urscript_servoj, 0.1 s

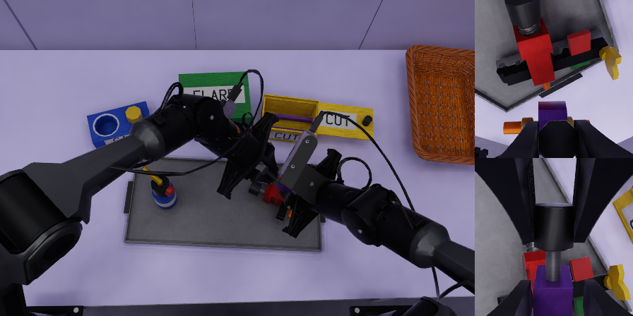R joints 35 74 -31 -2 15 -28, 250 -133 129, 44 36 -82, 83 -51 22, 33. L joints -44 116 -87 -33 51 -84, 272 -88 144, -13 -54 -83, 82 -53 21, 22. Camera -4 -6 855, 39 -4 -92, -1 -100 4
servoj([0.6066, 1.3002, -0.5407, -0.0299, 0.2696, -0.4898]) # right
rq_move(172) # right
servoj([-0.7649, 2.0318, -1.5247, -0.5759, 0.8833, -1.4602]) # left
rq_move(199) # left

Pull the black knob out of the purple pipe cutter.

servoj([0.6066, 1.2995, -0.5394, -0.0299, 0.2696, -0.4898]) # right
rq_move(169) # right
servoj([-0.7622, 2.0314, -1.5276, -0.5995, 0.8833, -1.4567]) # left
rq_move(255) # left
